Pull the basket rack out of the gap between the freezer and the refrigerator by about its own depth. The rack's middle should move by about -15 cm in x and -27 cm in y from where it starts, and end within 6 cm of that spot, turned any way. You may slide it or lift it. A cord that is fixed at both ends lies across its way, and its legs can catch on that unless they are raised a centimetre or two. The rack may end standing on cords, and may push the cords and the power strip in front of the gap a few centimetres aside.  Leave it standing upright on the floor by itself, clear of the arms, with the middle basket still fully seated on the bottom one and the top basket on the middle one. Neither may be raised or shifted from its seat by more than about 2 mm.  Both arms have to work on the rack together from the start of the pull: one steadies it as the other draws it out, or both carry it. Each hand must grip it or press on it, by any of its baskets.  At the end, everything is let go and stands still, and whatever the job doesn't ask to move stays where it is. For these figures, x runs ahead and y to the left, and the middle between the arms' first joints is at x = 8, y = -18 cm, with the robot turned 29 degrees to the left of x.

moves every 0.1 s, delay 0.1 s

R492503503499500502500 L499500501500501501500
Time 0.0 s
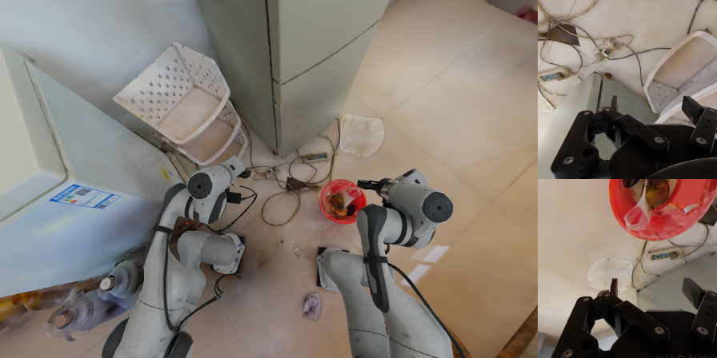C570 R598685306505588547401499512088e566640160 L453684324505587549401497515088e412640179

R484507506499500503500 L498501503
R474511510498500505500 L496502505500502503500
R471512511498501506500 L494502507501503504500
R470512512498500506500 L494501507501502504500
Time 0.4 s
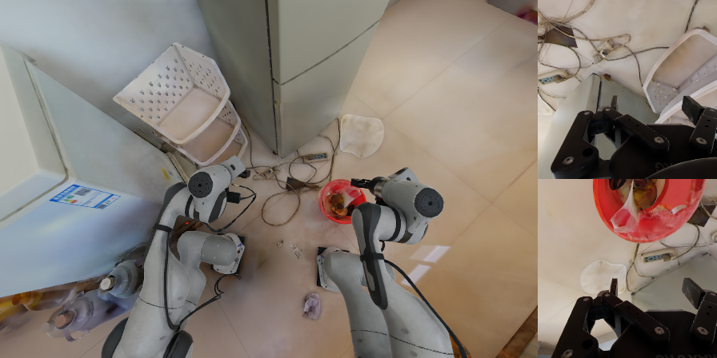C570 R589688309499590544401493512088e569638162 L451685325503587549402493518088e413639180

R470512512498500505500 L495501506500502504500
R469513512498501506500 L495502506500503504500
R469513512498501506500 L495501507501503504500
R470512512498500506500 L494502506501502503500
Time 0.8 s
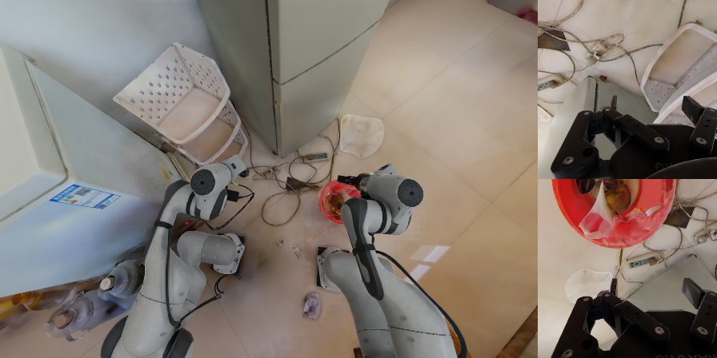C570 R576694313491591541402485513088e572633167 L449685328500587549403487522088e414638181

R470512512498500506500 L495502505500502503500
R469512512498501506500 L495502506500503504500
R469512512498501506500 L494501507501503504500
R469512511498500506500 L494502507501502504500
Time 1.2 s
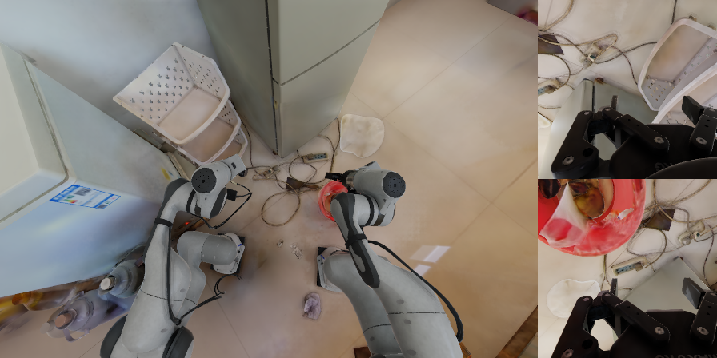C570 R563699318484591538404477515088e576627174 L447686330497587550405482525088e415636183

R469512511498500506500 L494502506500502504500
R469512512498500506500 L495502506500502504500
R469512512498501506500 L495501506501503503500
R469512512498501506500 L494502506501503503500
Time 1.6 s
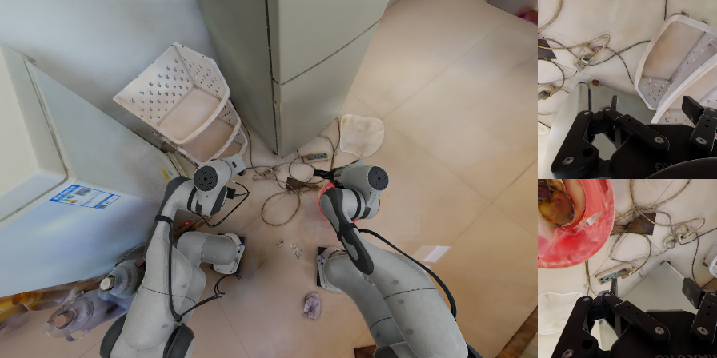C570 R550704322476590535406469516088e578622183 L445687332494586550407477528088e416635184

R469512511498500506500 L494502505500502504500
R469512511498500507500 L494502506500502504500
R470512511498500507500 L495501506501503504500
R469512511498500506500 L494502506501503504500
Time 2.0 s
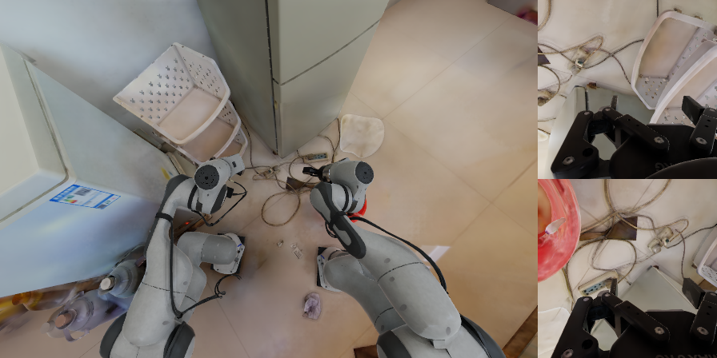C570 R537710326467589532410461517088e579617195 L443688334491586551409472532088e417633185

R469512511498501506500 L494502505501502504500
R469512512498501506500 L494502506500502503500
R469513511498500506500 L494502506500503503500
R469512511498500507500 L494502506501503504500
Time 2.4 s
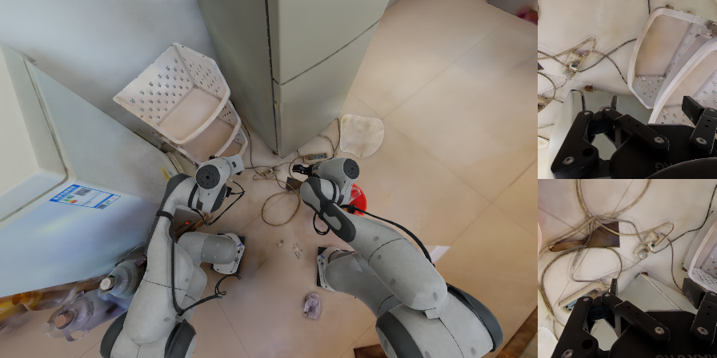C570 R524715330460587529413454520088e578614207 L440689336489585551412467535088e417632186

R469512511498500507500 L495501506501502504500
R469512511498500506500 L495502505501502504500
R469513512498500506500 L494502505500503504500
R470512512498501506495 L494502505500503504495
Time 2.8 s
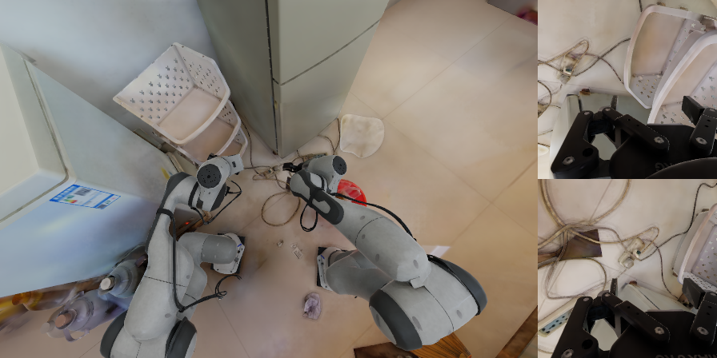C570 R511720334453584526418447522088e574613219 L438689337486584553416462538088e418631188

R470512511498501507495 L494502505500502503495
R469512510499500506494 L494502506501502503494
R469512511499500506500 L493502506501503504500
R469513511498501506500 L493502505501503504500
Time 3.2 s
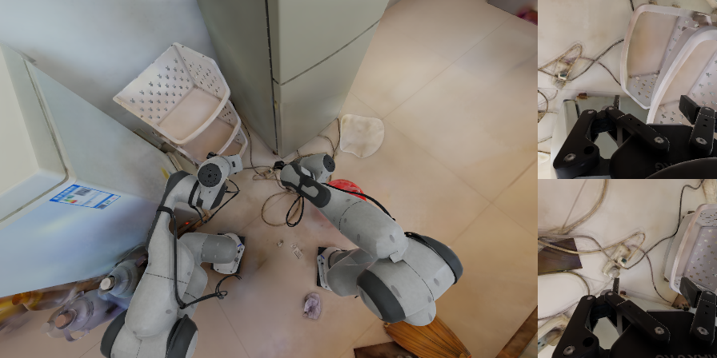C570 R498725338446580524423441524081e568613231 L436690339483583554419457541080e419630189

R469512511498500507500 L494502505500503504500
R469513511498500506500 L494502505500503504500
R469512511498500506500 L494502505501502503500
R468512510498500506494 L493502505501502503495
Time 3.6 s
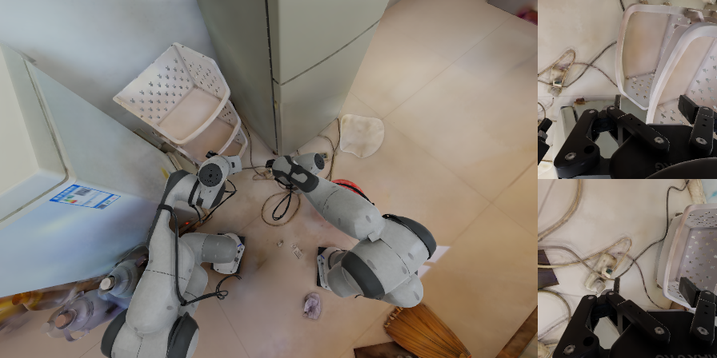C570 R485731342439576522429435527081e561616241 L433691341481582555423453544080e420629190

R468512510498501507494 L494502505501503504495
R469512510498501507494 L494502505500503504494
R468513510499500506500 L494502505500502504500e497497505
R469513510498500506500 L493502505501502503500e497497504
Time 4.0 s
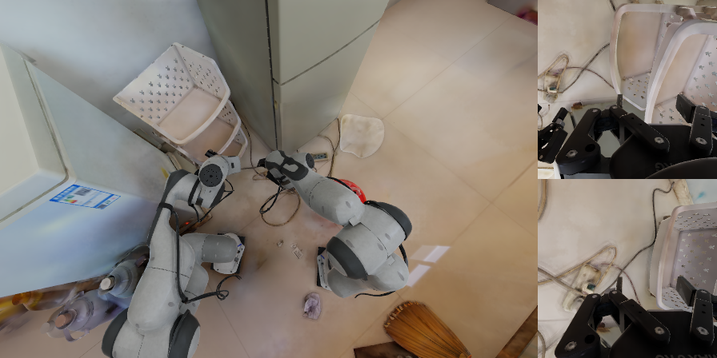C570 R472736345432570520435429529075e554621250 L430692343478580555428448546074e421629191

R468512510498501506500 L494501505501503503500
R469512510498500506500 L494503504500503503500
R468512509498500506500 L494502504500502504500
R469513510498501506500 L494502505501502504500
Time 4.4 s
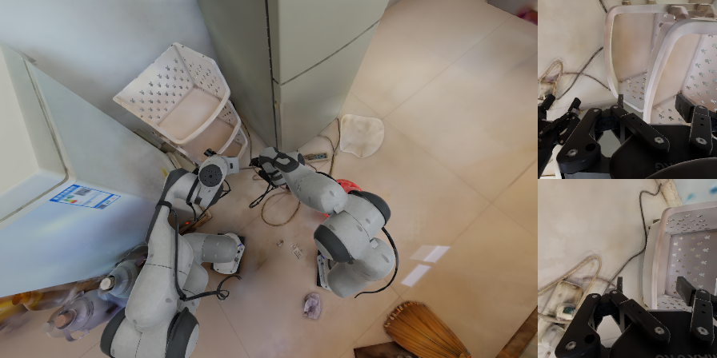C570 R459741349426565517442425532075e548627259 L428693344477579557432445549074e421628192

R469513510499501506500 L494502505501503504500
R468512509499500506500 L493502504501503504500
R468512510498500507500 L493502504501503503500
R482507507499501504500 L496501503
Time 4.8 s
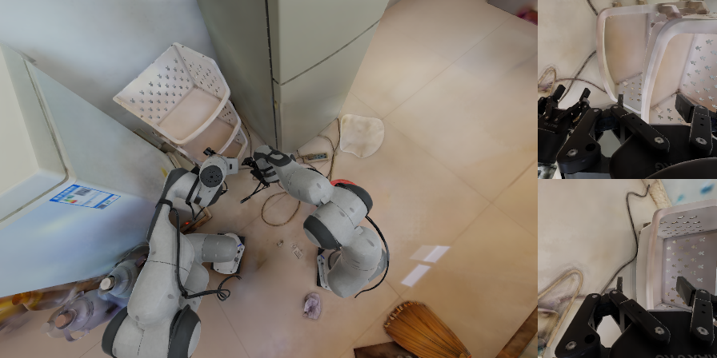C570 R446746352420559516449421535075e542634266 L425693346475577559438441551074e422627193

R485507506499501503500 L496502503500501502500
R483505504499500504500 L496501503500501503500
R479508506499500504500 L496501504500501502500e498497504
R489508505 L498500503e495498503
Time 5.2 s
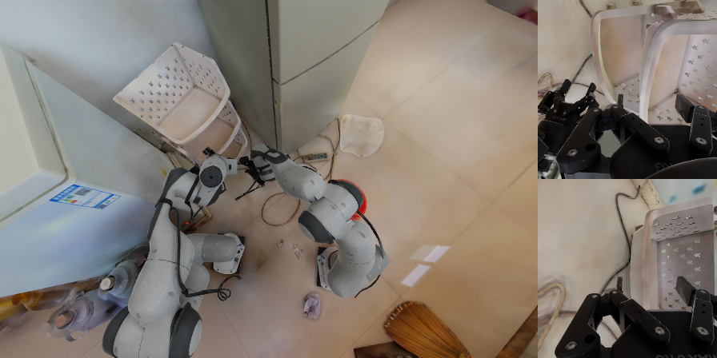C570 R439749354418555515453420537075e539639269 L424694346473576559440439552074e422626194

R491502503499500502500 L499500502500501501500
R490502502 L499500501
R489505503499500502500 L498501501500501501500
R491505503 L498501501
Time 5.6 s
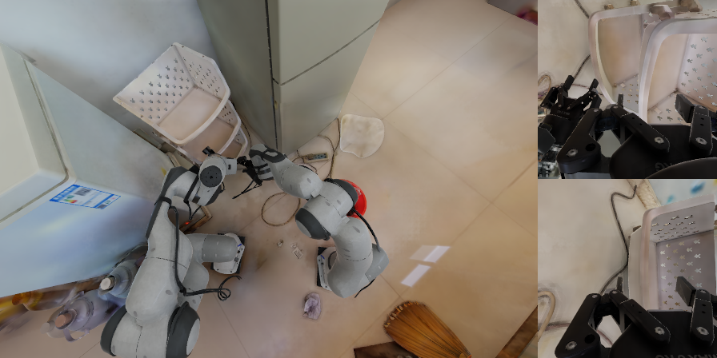C570 R435750355417553515455419537075e537642272 L423694347473576559441438553074e422626194

R493502502500501502500 L498501502501501501500
R493502501 L498500502
R493504502500500501500 L498501501
R493504503499500501500 L499501501500500501500
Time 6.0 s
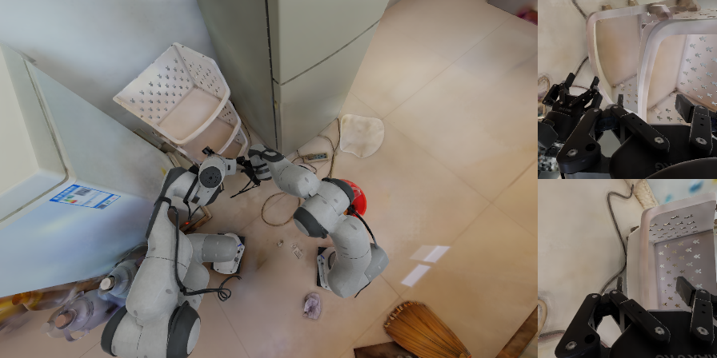C570 R433751356416551515457418538075e536644273 L422694347473575560442438553074e422626194

R496502502
R498501500 Le497499502
Le496499501
hold
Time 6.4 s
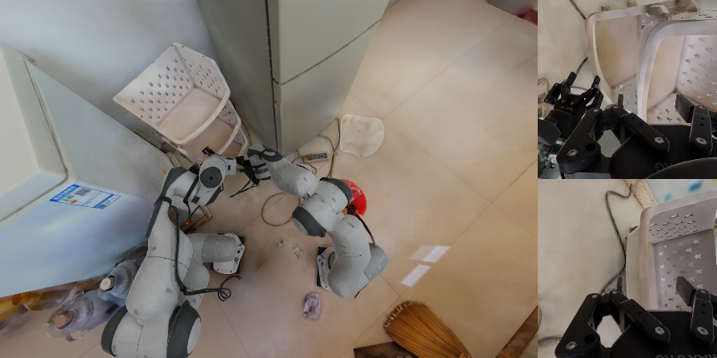C570 R431752356415551515458418538075e536646274 L422694347473575560443437553074e422626195

hold
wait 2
R492506502500500500492 L498508506500501500492
R483512503500500500492 L495517513500501500492
R475517505500501500483 L492524519501501500484
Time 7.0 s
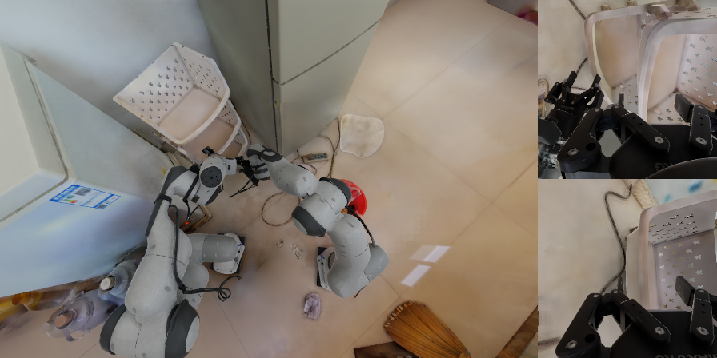C570 R428754357415551515458418538066e534648275 L422698350473575560443437553065e423624199

R474517506500501500490 L492524520501500500490
R479512506501501500484 L494517516501500500484
R485509505501500500492 L496513513500500500492
R491505503500500500489 L497507508501500500490
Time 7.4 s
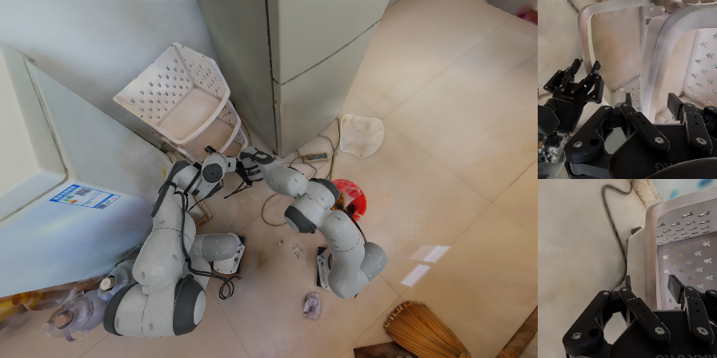C570 R420760358415551515458418538048e529656277 L419706356473575560443437553047e427618210

R494503503 L498505505
R498502502500500500460 L499501501501500500460
R499501501500500500460 L499500500500500500460
R500500500500500500460 L500499500500500500460
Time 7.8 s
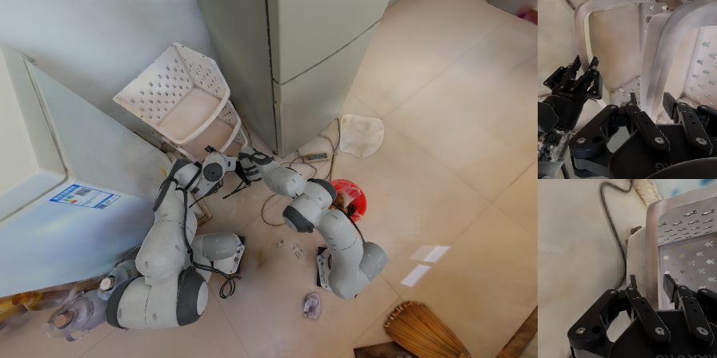C570 R418760359415551515458418539032e528658277 L418707358473575561443437553033e428617213

R500500500500500500468 L500500500500500500467
R500500500500500500477 L500500499500500500476
R500500500500500500482 L500500499500500500480
R500500500500500500482 L500500499500500500480
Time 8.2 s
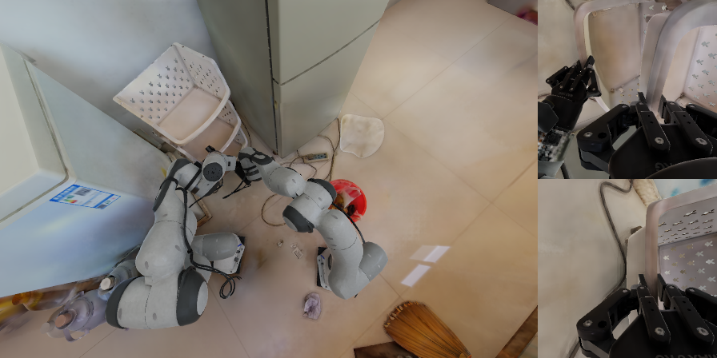C570 R418760359415551515458418539018e528658277 L418707357473575561443437553021e428617213

R500500500500500500482 L500500499500500500480
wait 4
R499496502 L502497498
R498491504 L503494496
R497483506 L504487496
R497475509 L506480497e486506484
R498474509 L507479499e485505486
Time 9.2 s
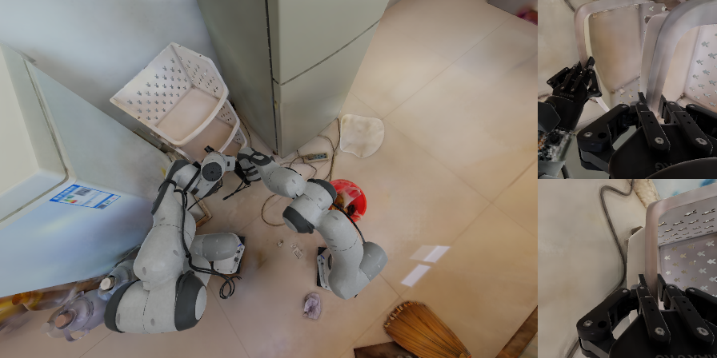C570 R418757358415552514457418538019e528657276 L418703356472575560443437552021e426618210

R498478507 L507484499
R499488506 L505492500
R498491506 L504496500
R498493506 L504497501
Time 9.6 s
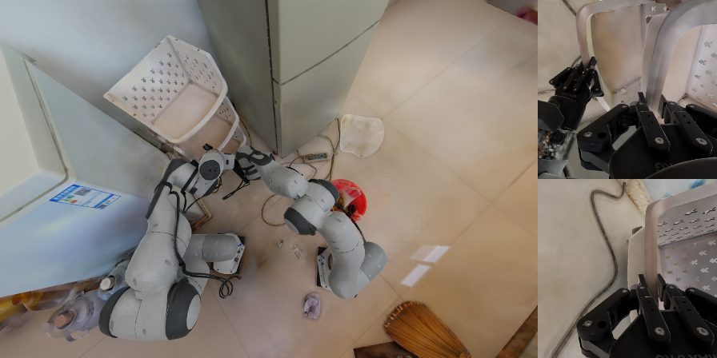C570 R418753358415552514457419539019e529654275 L418700356472575560443437553021e423619207

R498492507 L504497501
R498492507 L504497501
R498492507 L504497501
R498492507 L504497501
R498492507 L504497501
R498492507 L504497501
R498492507 L504497501
R498492507 L504497501
R498492507 L504497501
R498492507 L504497501
R502493503 L508497499
R506494500501500501490 L511498497
R511493492501498501490 L517497489501498500490
R513491487501497502490 L520496483501497500490
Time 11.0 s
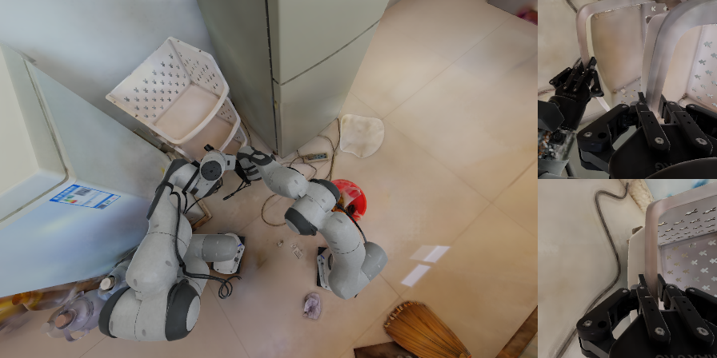C570 R421754356416552513455419538019e530651275 L421701354472575559442438552021e423620205

R517491481501497502490 L524495477501496501490
R519491479501497502490 L526495475501497500490
R519491477500496502490 L526496474501496500490
R518491477500496502490 L525495474501496500490
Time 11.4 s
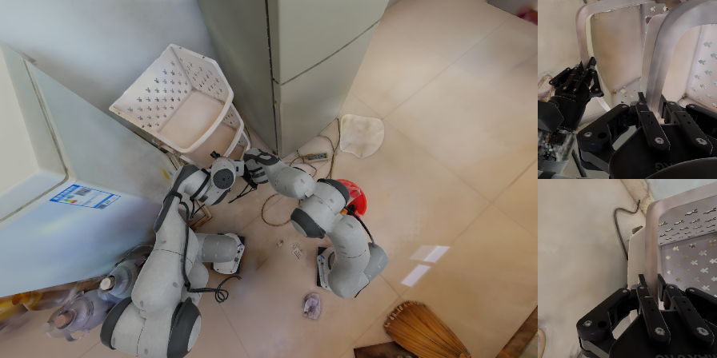C570 R429754346415552508453419535019e535644272 L430701344468575558439437549021e422626195

R517491477501497502490 L524495474501496500490
R517491477501497502490 L524495473501496500490
R516491477501496502490 L523495473501496500490e482514485
R515491477500496502490 L524495473501496500490e482512488
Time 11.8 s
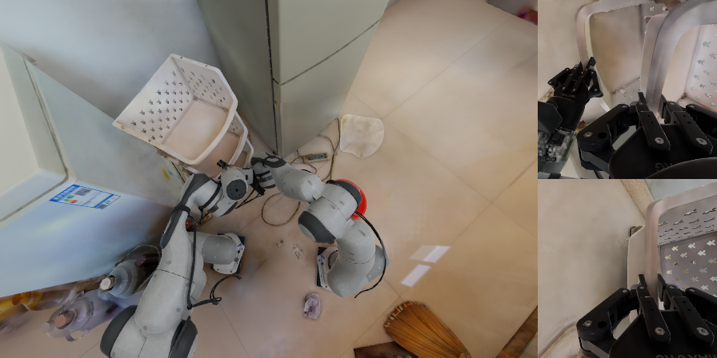C570 R438754334415552502451419532019e540637268 L438701332464575556436437544021e417632187

R514491477500496502490 L524496473500496500490
R513491476500496502490 L523495472500496500490
R512490477501496502490 L522494472501496500490
R512490477501497502490 L522495472501497500490
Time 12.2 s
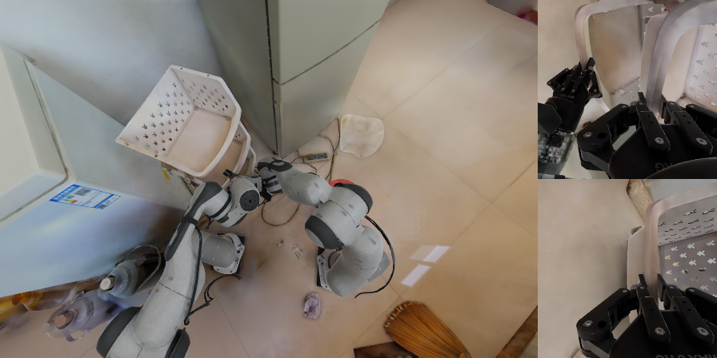C570 R445754322415552496449419529018e545631264 L445701321460575553433437540021e411636183

R511491476501497502490 L522495472501497500490
R510491475501496503490 L522495471501496500490
R509490476501496503490 L521495471501496500490
R509490476500496503490 L521495471501497500490
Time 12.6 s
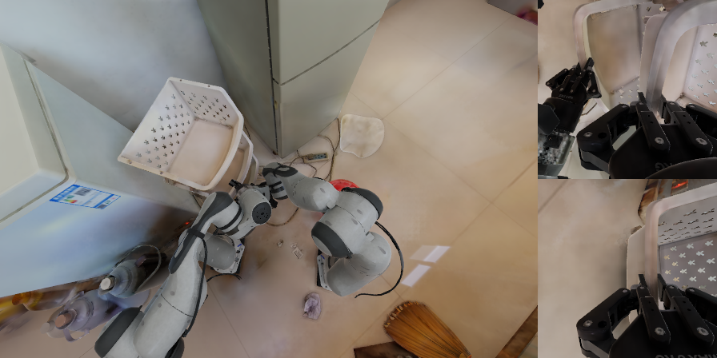C570 R452754310415552491448419525018e548627259 L452701309457575550431436535021e407640180

R508490476500496502490 L520495471500497499490
R507490475500496502490 L520495470500496499490
R505490479501497502490 L518495473501497500490
R503490483501498502490 L517495477501498500490
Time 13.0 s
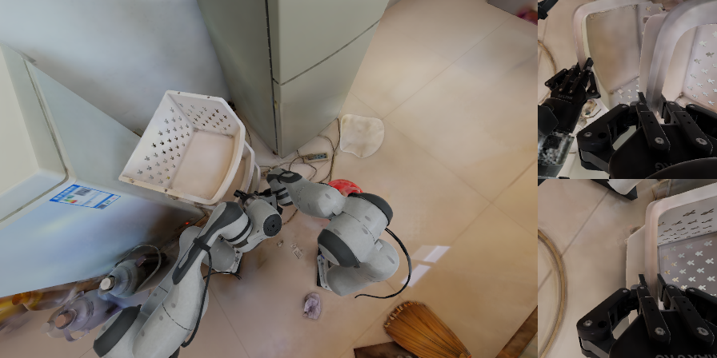C570 R458754298416552485446419522018e551623254 L457700297453575547429436531020e404642180

R500494490 L514498484e495498503
R497496494500499503490 L512501488500499499490
R495502500 L509506494
R494504503 L508509498
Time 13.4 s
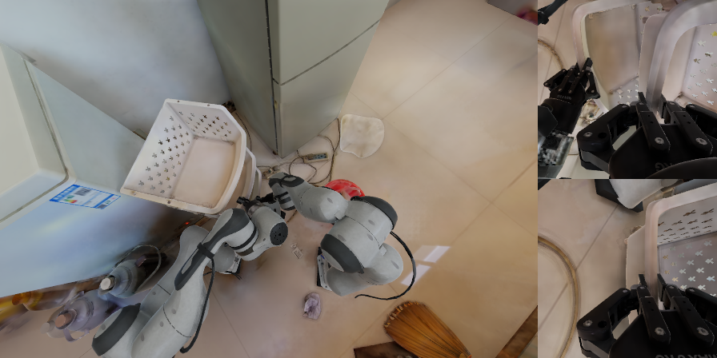C570 R460755293416552483445419521018e551623253 L459702292452575546429436529020e402642180

R493501506 L508506500
R493499506 L507503500
R493498505 L507502499
R494500504 L507504499
